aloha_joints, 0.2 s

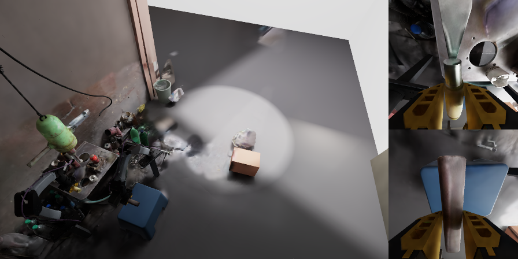R joints 116 118 85 -55 -1 94, -176 -14 40, -3 2 -100, 38 -93 -3, 30. L joints -42 84 56 -64 3 -62, 163 201 90, -6 -2 -100, 34 -94 0, 29. Camera -842 3 1418, 43 -46 -78, -74 -68 0
[-0.735, 1.458, 0.969, -1.111, 0.051, -1.074, 0.31, 2.030, 2.056, 1.479, -0.965, -0.013, 1.647, 0.32]

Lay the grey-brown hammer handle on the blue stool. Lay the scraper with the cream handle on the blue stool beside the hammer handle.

[-0.735, 1.458, 0.969, -1.111, 0.051, -1.074, 0.00, 2.044, 2.122, 1.526, -0.981, -0.004, 1.644, 0.00]
